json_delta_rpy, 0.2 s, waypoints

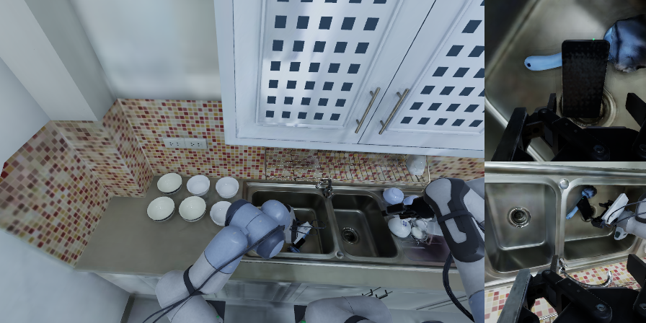R 339 -500 566, 24 33 -91, -8 94 32, 88. L 459 -205 87, 7 -29 -95, -66 71 -26, 88. Camera -105 68 1345, 67 3 -74, 5 -100 0

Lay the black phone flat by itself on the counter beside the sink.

{"right": {"position": {"x": 0.0, "y": 0.1, "z": -0.1}}, "left": {"position": {"x": 1.1, "y": -1.4, "z": -8.3}, "rotation": {"roll": -1.8, "pitch": 1.2, "yaw": -0.5}}}
